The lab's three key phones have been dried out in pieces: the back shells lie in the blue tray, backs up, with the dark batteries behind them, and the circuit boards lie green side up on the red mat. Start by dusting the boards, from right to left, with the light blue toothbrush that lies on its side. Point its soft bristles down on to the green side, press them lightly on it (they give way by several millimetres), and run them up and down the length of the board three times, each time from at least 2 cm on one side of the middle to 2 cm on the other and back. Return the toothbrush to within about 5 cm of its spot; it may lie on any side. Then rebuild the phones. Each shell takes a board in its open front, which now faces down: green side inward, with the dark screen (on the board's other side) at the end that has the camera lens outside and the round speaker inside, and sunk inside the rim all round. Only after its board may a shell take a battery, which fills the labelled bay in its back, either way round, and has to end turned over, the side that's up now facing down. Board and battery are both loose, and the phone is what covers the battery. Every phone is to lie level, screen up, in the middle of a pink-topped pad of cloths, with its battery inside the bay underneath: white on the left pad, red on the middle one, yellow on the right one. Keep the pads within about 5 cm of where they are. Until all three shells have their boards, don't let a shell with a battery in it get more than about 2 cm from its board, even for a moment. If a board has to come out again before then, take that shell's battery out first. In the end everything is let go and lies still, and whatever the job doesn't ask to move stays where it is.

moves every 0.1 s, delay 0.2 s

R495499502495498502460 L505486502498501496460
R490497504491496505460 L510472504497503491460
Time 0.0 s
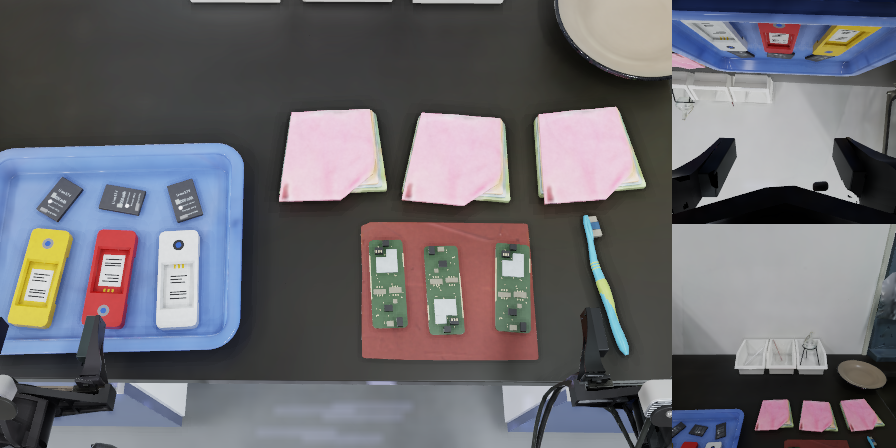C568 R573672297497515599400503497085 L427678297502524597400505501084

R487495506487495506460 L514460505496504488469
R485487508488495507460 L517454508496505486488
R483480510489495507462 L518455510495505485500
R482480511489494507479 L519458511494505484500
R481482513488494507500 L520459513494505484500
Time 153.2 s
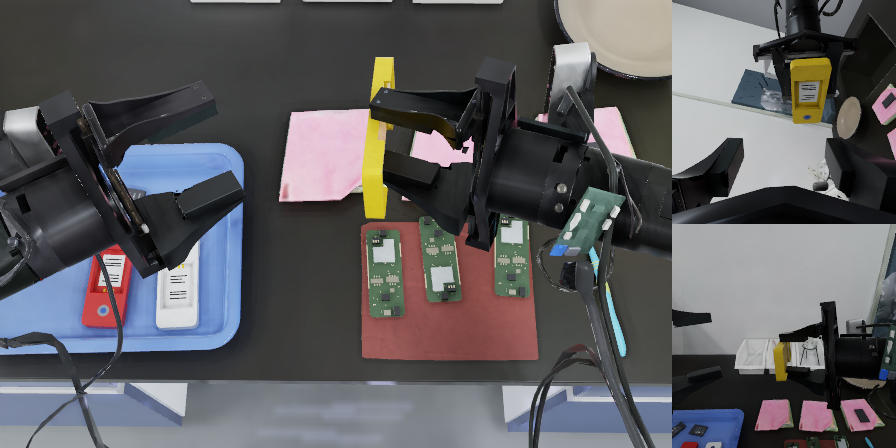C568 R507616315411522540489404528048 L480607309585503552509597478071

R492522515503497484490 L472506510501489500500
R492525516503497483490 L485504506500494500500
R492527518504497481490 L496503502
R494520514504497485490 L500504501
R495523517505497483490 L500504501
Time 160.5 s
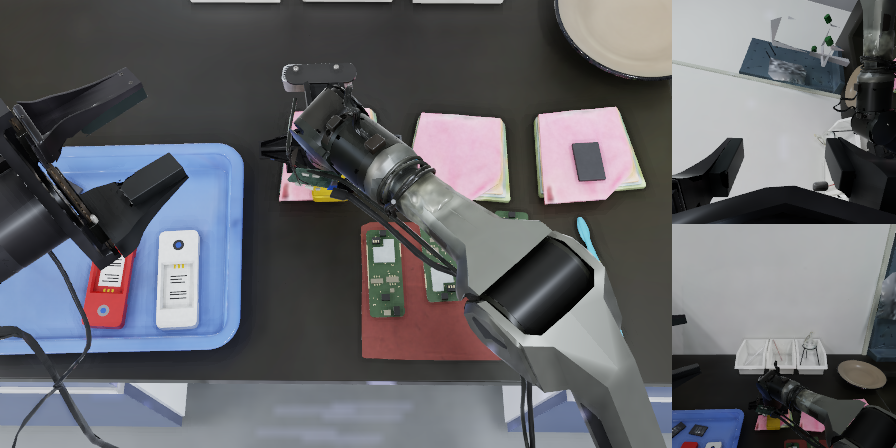C568 R497707357498594535400499495048 L469609313577502564512598482071

R500502498
R500502498
R500502498
R500501498
R500501498
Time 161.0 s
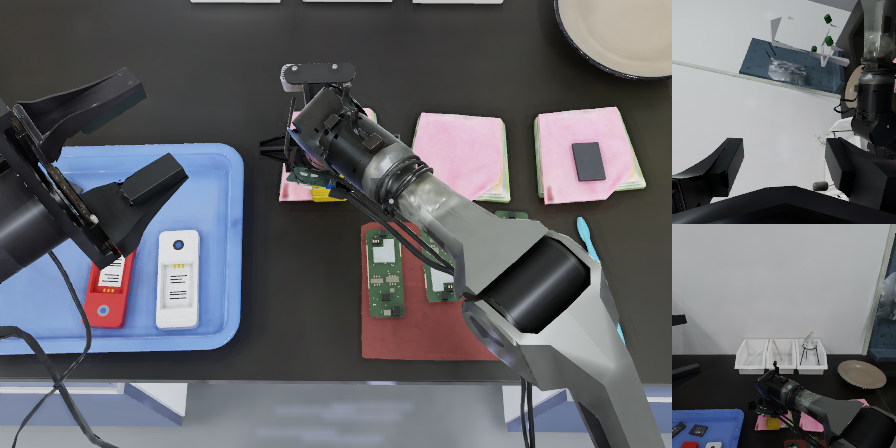C568 R496707357498594534400500496048 L469609313577502564512598482071

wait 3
R501501500500500500514
R501501500500500500513
R501501500500500499512
R500501500
R500501500
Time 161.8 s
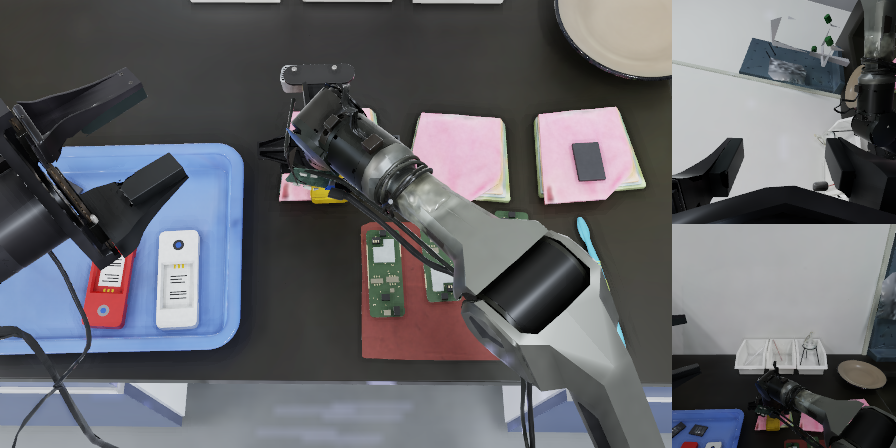C568 R496707357498594534400500496059 L469609313577502564512598482071

hold
R506480500503500502500
R511459499506500505500
R523456495506501505500
R531460495507502505500
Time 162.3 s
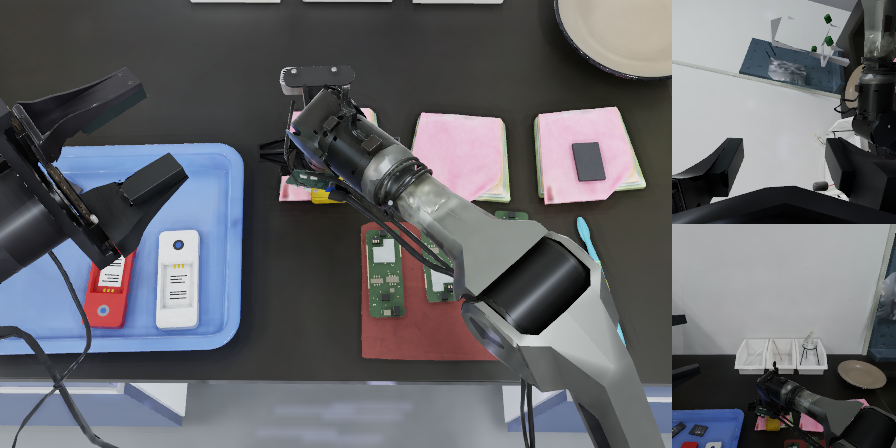C568 R497706356499594534400500495060 L469609313577502564512598482071

R535472495505502504500
R538484492504501503500
R539490489503501502500
R537493488503500502500
R536497486502501502500
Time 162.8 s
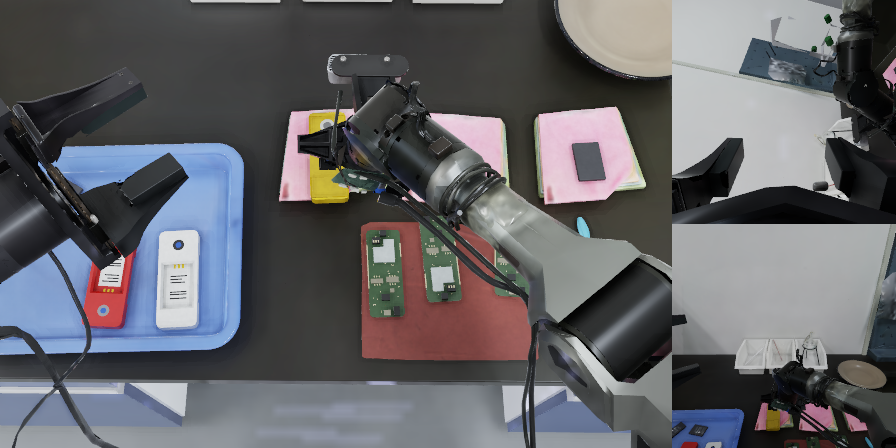C568 R510693351496592538400496498060 L469609313577502564512598482071

R536500484
R534502483
R533505481502501502500
R532507479
R530509478
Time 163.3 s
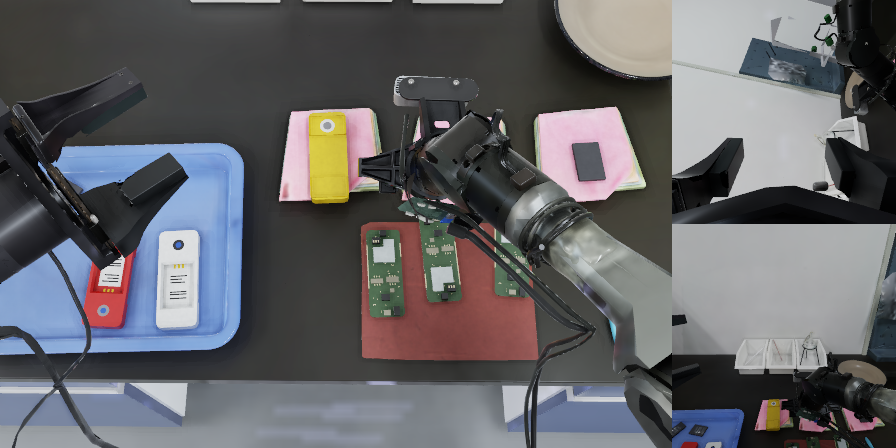C568 R526691342495592539400495500060 L469609313577502564512598482071

R530512478501501501500
R529514477
R528516477500502501500
R527519476
R524521476499501500500
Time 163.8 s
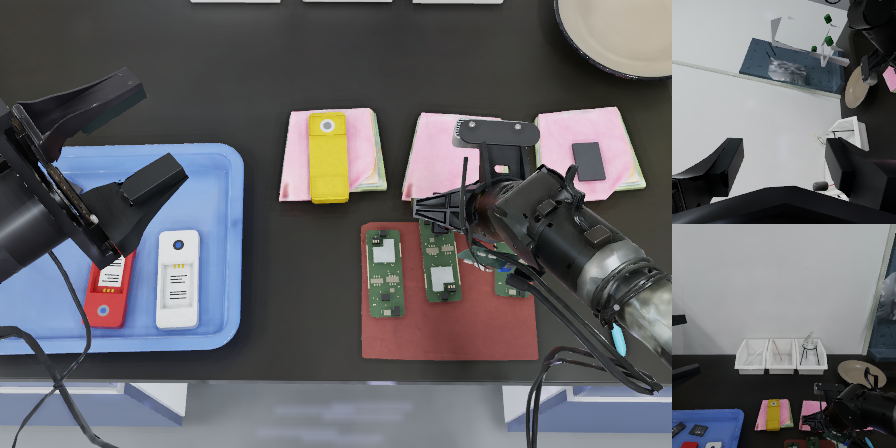C568 R539692331495591541400493503060 L469609313577502564512598482071

R521521478
R515518485498500500500
R511520490497500499500
R508521493496500499500
R506523493495500499500
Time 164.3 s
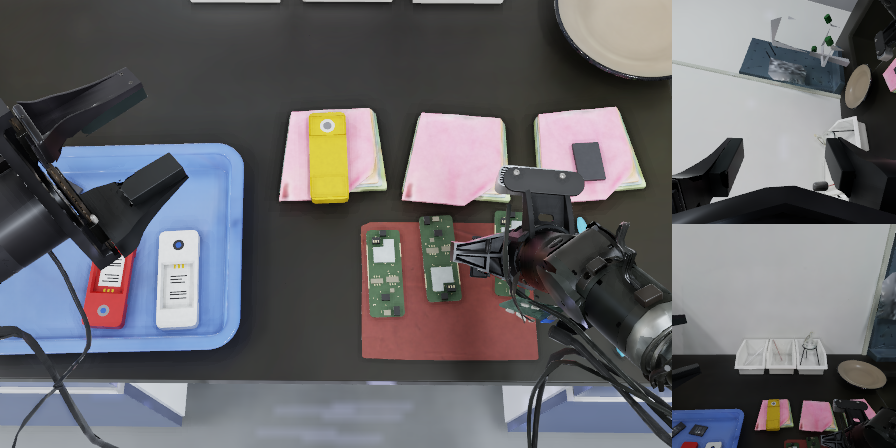C568 R549696321496591541400493505060 L469609313577502564512598482071

R505522494495500499500
R504520495496501499500
R503519496496501499500
R503519496495501499500
R503519496495501499500
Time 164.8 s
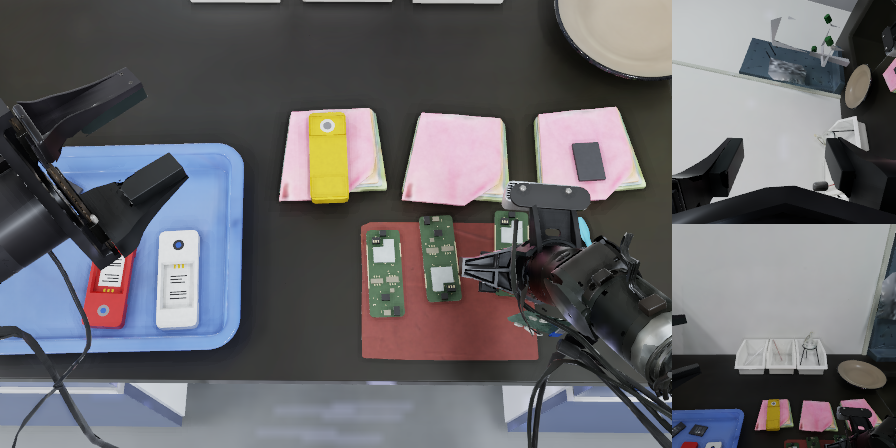C568 R551700318497592538400495505060 L469609313577502564512598482071

R504520496495501499500
R503519497495501499500
R502518498496501499500
R501516499496500499500
R501516499496500499500
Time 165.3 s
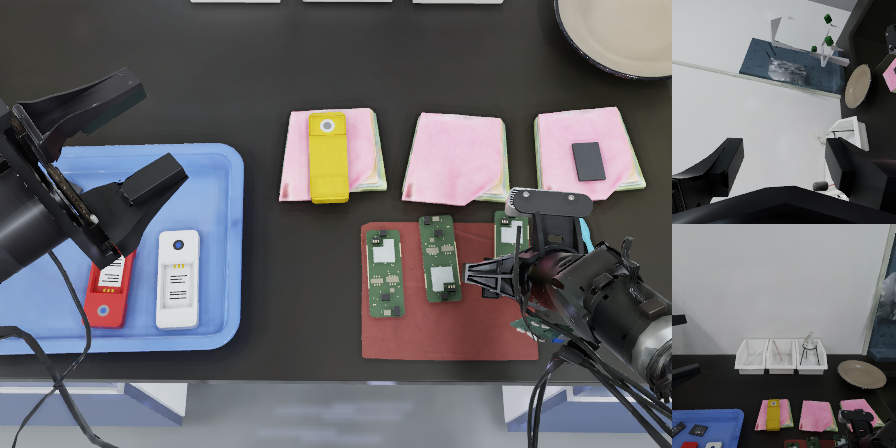C568 R552701316497593537400495505060 L469609313577502564512598482071

R501516499496500499500
R501516499496500499500
R501513499497500500500
R500507499
R500503499
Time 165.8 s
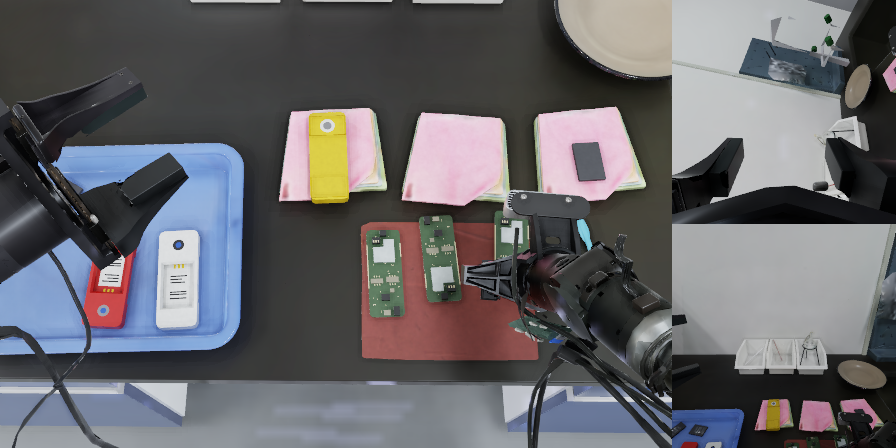C568 R552704316498593535400496505060 L469609313577502564512598482071

hold
hold
hold
R500500510500502500500
R500500519500503500500
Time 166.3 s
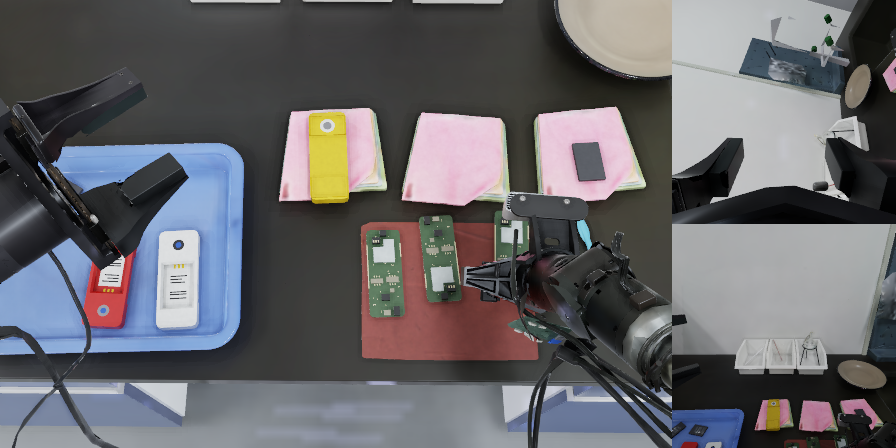C568 R552705316497594534400495505060 L469609313577502564512598482071

R499498519501503500500
R499501514500502500500
R499506507498501499500
R499509505497501498500
R499507504497501499500
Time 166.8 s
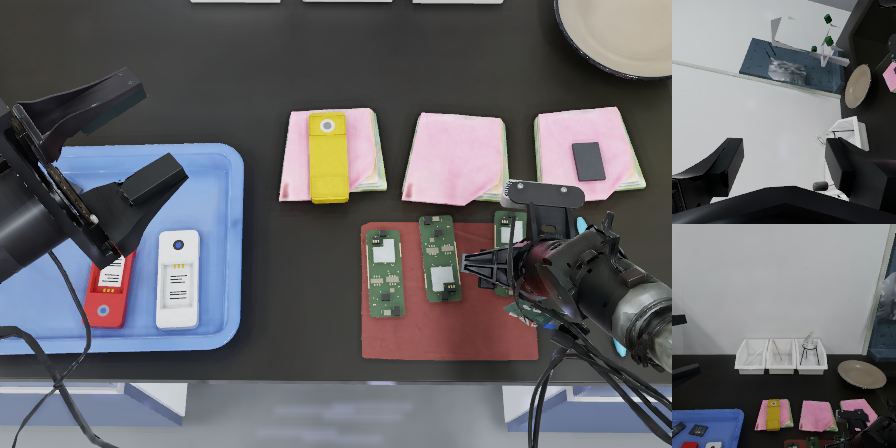C568 R553708320499595532400496508060 L469609313577502564512598482071

R499505504
R499503504499500499500
R498504504499500499500
R499504504498500499500
R499503504
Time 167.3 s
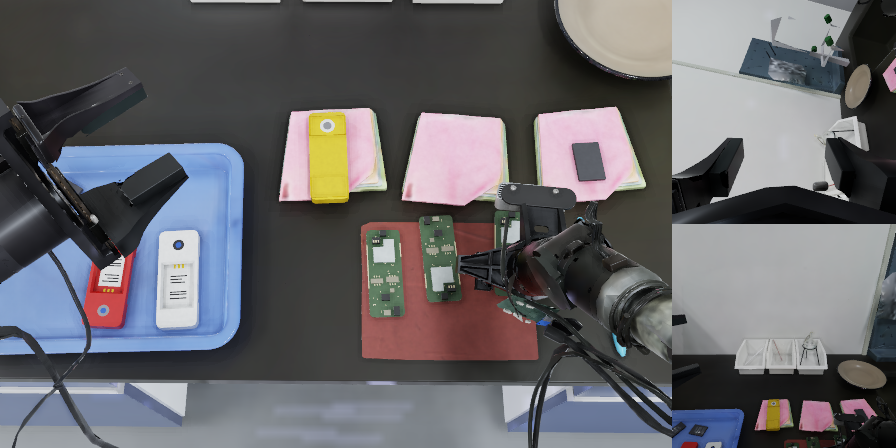C568 R553712320501596527400499509060 L469609313577502564512598482071

R499501503
hold
hold
hold
R500501501499500499460
R500501501499500499460
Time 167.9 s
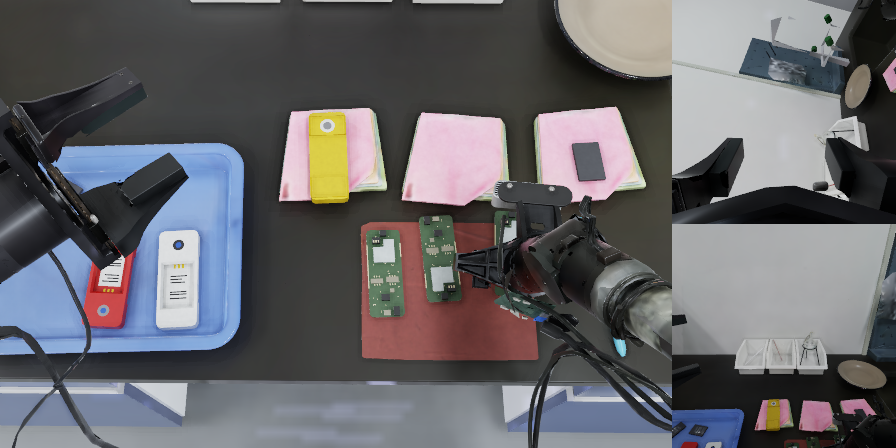C568 R553713320501596526400499508060 L469609313577502564512598482071

R501501499499500499460
R501501498499500499460
R501501499499500499460
R500501498499500499460
hold
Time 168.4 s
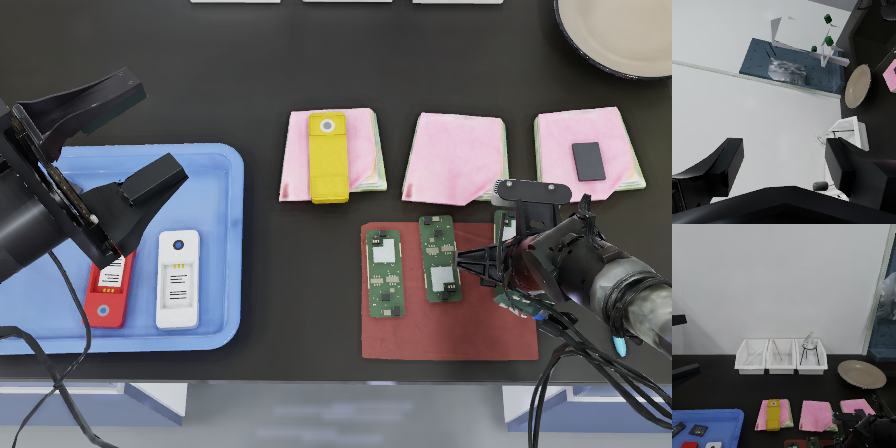C568 R552713321501596527400499508041 L469609313577502564512598482071

hold
R500486500504500501490
R499471501509500503490
R499459502513500505490
R495451501514503509490
R491450500512505512490
R491459498509506512490
R485461498506508515490
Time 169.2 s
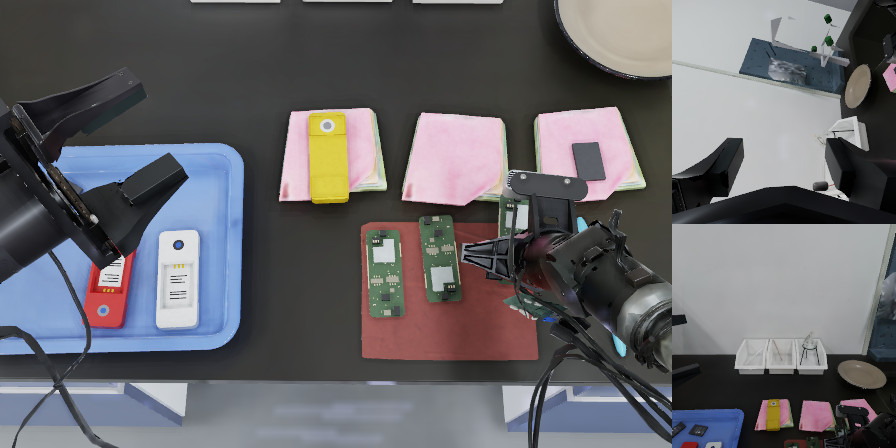C568 R552702322496592538401492509041 L469609313577502564512598482071

R480460499504509518490
R473458499502509522490
R468457500501509525490
R466457500500508525490
R465456500499507525490
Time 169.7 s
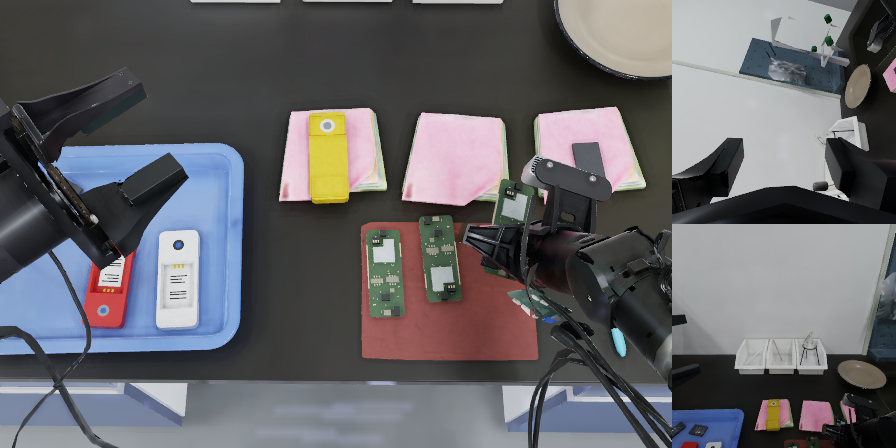C568 R545690320482589542407471521041 L469609313577502564512598482071

R475466501501505518490
R475464501501503518490
R472461500501503520490
R475463501501502518490
R474459500501502519490
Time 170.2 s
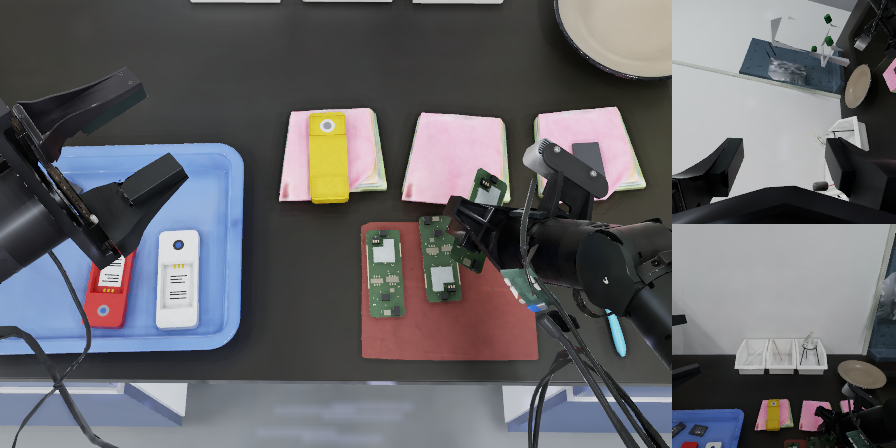C568 R534679319464584541419450530041 L469609313577502564512598482071

R473455498501501521490
R475458498501501519490
R474454497501501520490
R473451496501500521490
R475453495501500520490
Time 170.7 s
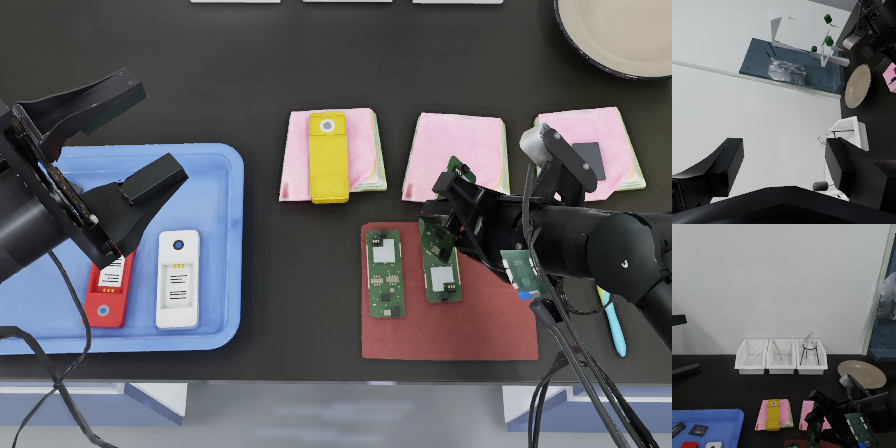C568 R525669318448576539432435534041 L469609313577502564512598482071

R475449493502499521490
R475446492502499522490
R476447492502498521490
R477444490502497522490 L510500500500504500500
R477442488501496523490 L520499501499509500500
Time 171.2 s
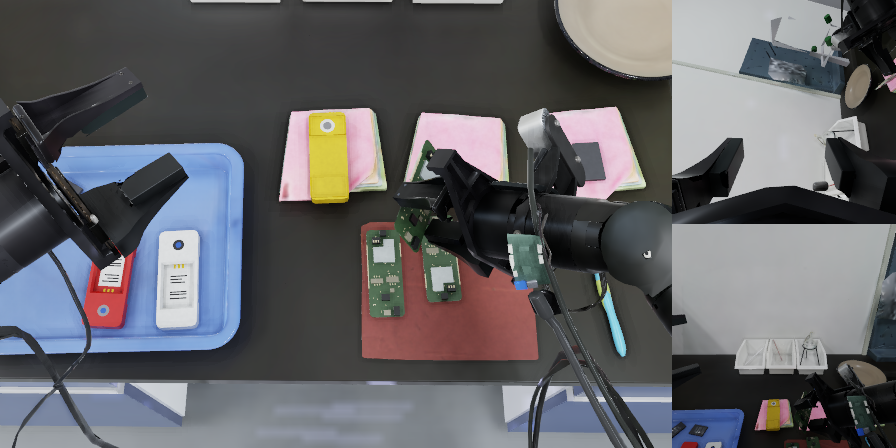C568 R517656317433564539447423535041 L469609313577502564512598482071

R478443487502496522490 L524498501498511500500
R480440486502496522490 L527498501498512500500
R481439484502495523490 L529498498498512500500
R482438482502495523490 L530498497498512500500
R484437480502494523490 L531498495498512500500
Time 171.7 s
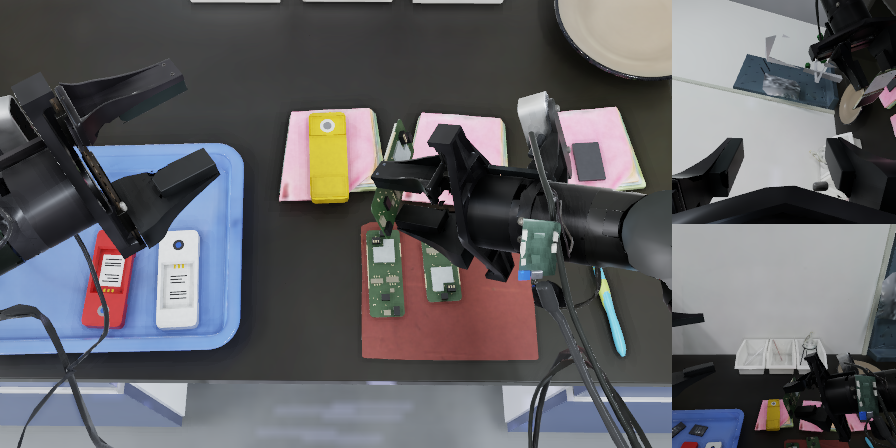C568 R510642314420548536464414535041 L477609314584504554510597478071

R486435479503494523490 L531499494498512500500
R487437479503493522490 L529499494498511500500
R490448482503494518490 L520498494499508500500
R492453482502494517490 L511497495500505499500
R494456482502494516490 L504496494
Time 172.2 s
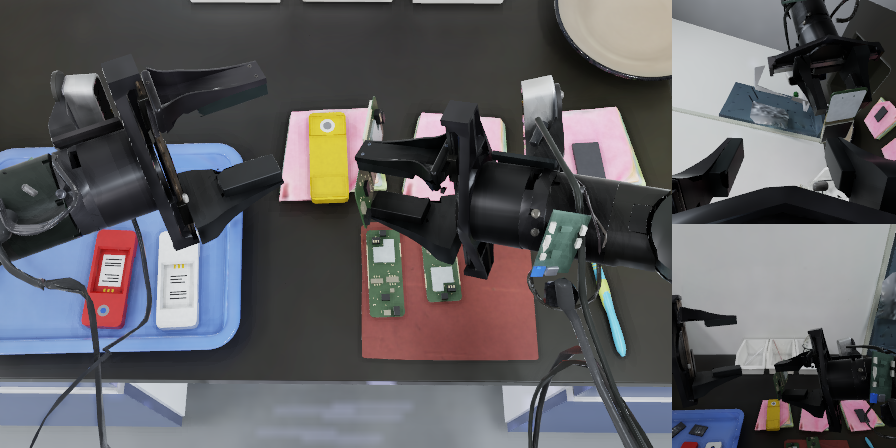C568 R505626310410530533481407532041 L489610313592507540505596472071

R495456482502494515490 L502496493
R496458483503495514490 L502495493
R497461484503496513490 L502495493
R497464485502496513490 L501496494
R497465485502495512490 L500496495
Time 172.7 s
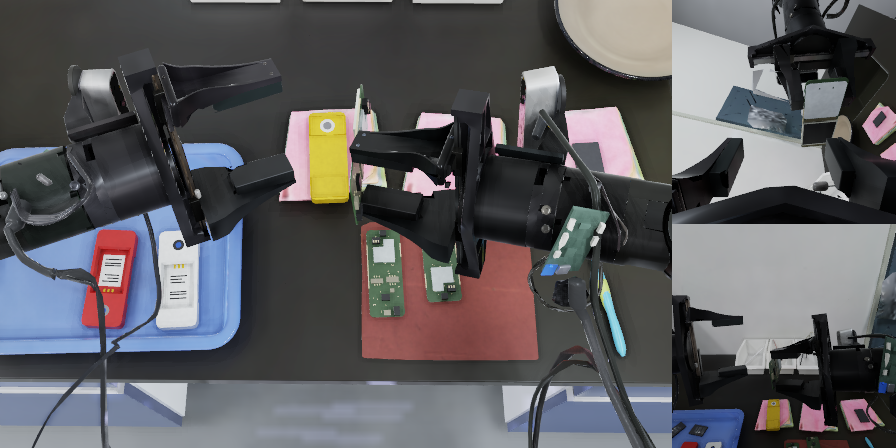C568 R503618308407521530489406531041 L491610313592507538505596471071

R497465485502495512490 L500496496
R497466484502495512490 L500497497
R498467485502496512490 L500499498
R498469486502496511490
R498472487502496509490
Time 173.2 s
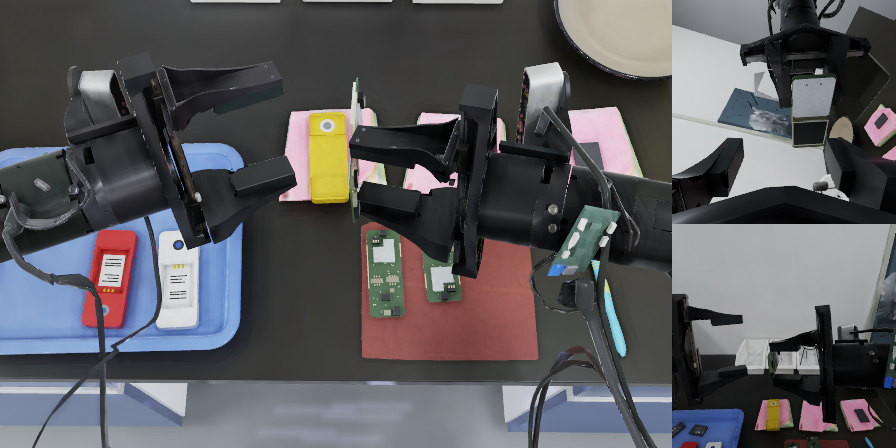C568 R503614306406516529493405531041 L491609313593506537505596472071

R498474487502496509490
R498475487502496509490
R498476488502496508490
R498476488502496508490
R499479489501497507490
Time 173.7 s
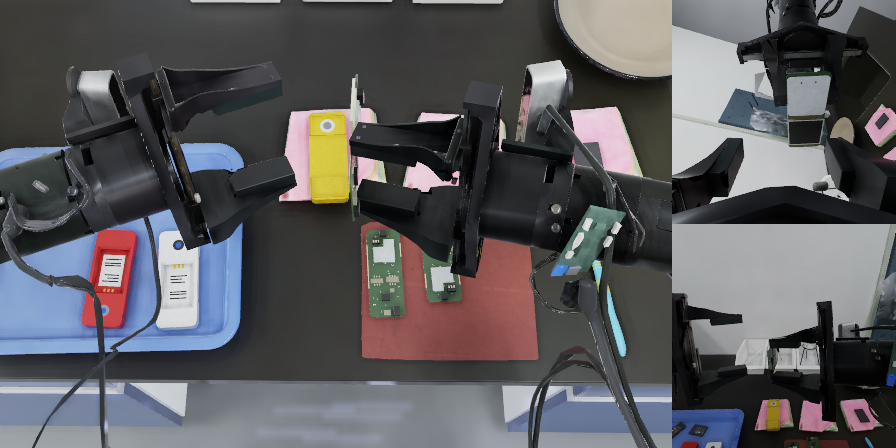C568 R503613306405514529495405530041 L491609312593506537505596473071

R499485492501498506490
R499491496500499504490
R499496499
hold
hold
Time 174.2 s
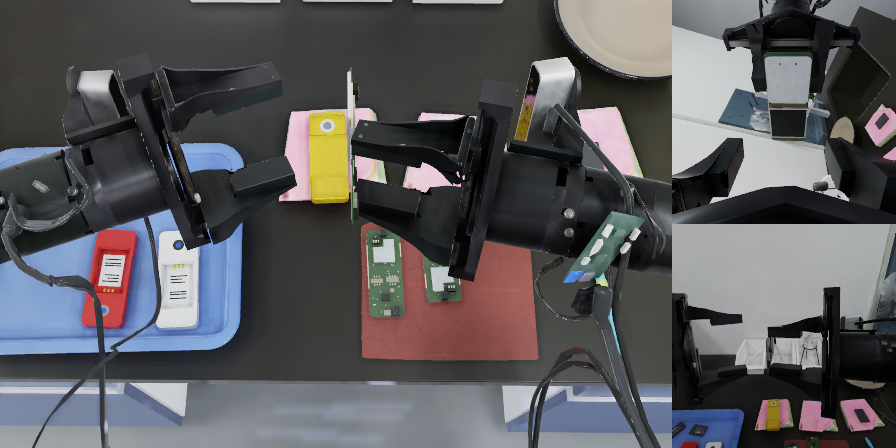C568 R502607303404507526500404528041 L491609312593506537505596473071

hold
L509500499500503501500
L516500499499505501500
L519500500499506501500
L513501503499504501500
L511502504498503501500
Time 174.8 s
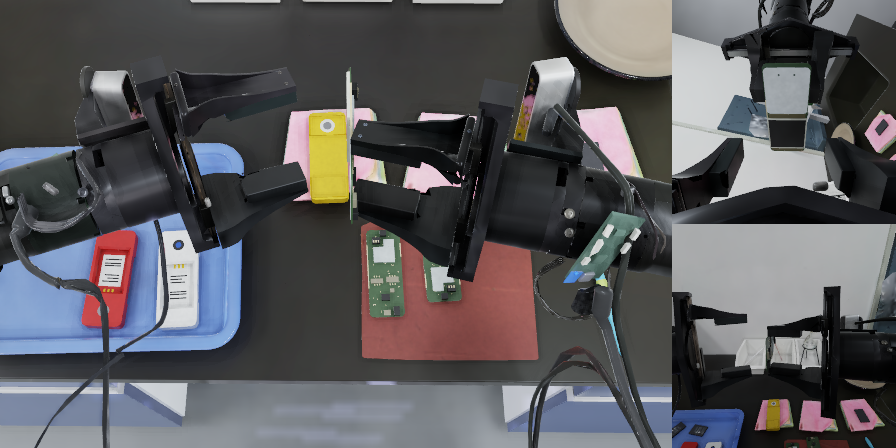C568 R502606303404507526501404528041 L494608311594505533504596473071

L511502503499503501500
L511502503499503501500
L510502503499503501500
L509501503
L509500502499503501500
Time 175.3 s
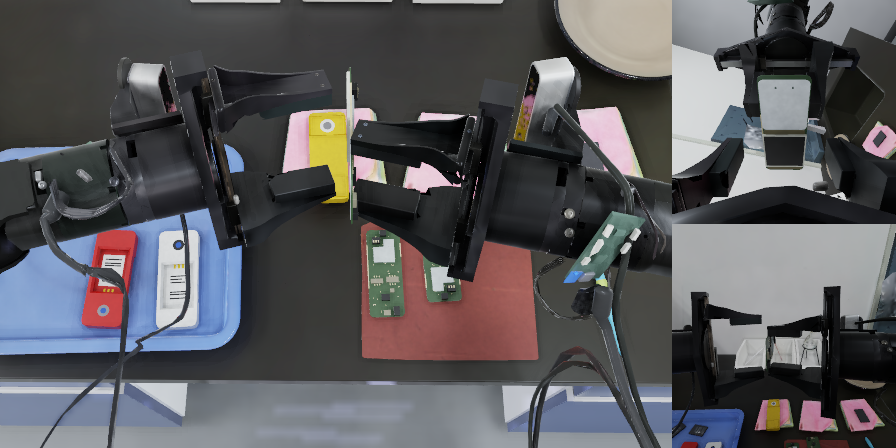C568 R502606303404507526501404528041 L499608310596506528502596471071

L509500502
L506500503
L503501503
L500501503
L500501503
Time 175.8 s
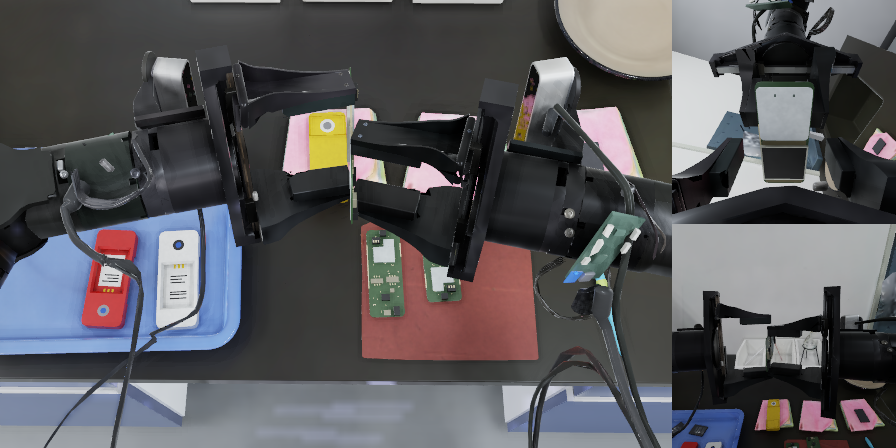C568 R502606303404507526501404529041 L502608310597507524501596470071

L500501503
L500501503
L500501502
hold
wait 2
L499500501500500500460
